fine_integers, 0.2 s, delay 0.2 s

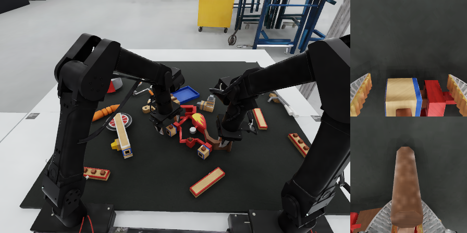R 259 -142 55, 5 15 -99, -100 -3 -5, 14. L 356 53 40, 9 -10 -99, 73 -67 13, 74. Camera -195 -3 566, 75 4 -66, 4 -100 -1
25928,-14192,5492,-21577,20790,1115,1435,35595,5329,4041,27557,12111,567,7447

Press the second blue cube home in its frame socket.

25931,-14191,5492,-21570,20794,1114,0,36045,4984,2946,27500,12116,691,7459
